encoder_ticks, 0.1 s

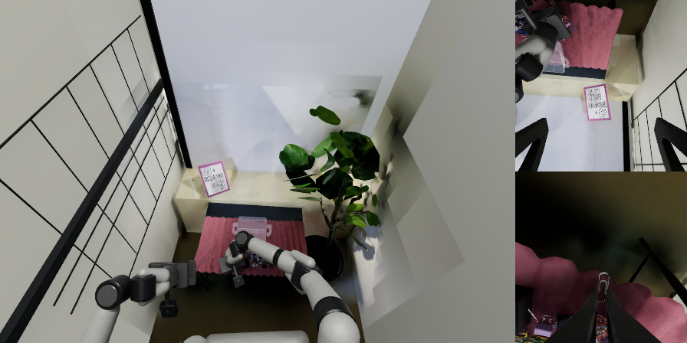R joints -44 -4 -64 -57 -69 -54 -60, 402 107 12, 0 2 -100, -35 94 1, 7. L joints 52 81 115 -136 25 -67 -91, 275 251 361, 56 -3 -83, 0 100 -4, 89. Camera -47 22 1173, 67 -3 -74, -3 -100 1
1546,1999,1320,1394,1258,1434,1367,7,2636,2967,3352,496,2328,1283,1014,89

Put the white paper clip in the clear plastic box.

1521,2022,1312,1358,1319,1436,1321,3,2636,2967,3352,496,2328,1283,1014,89
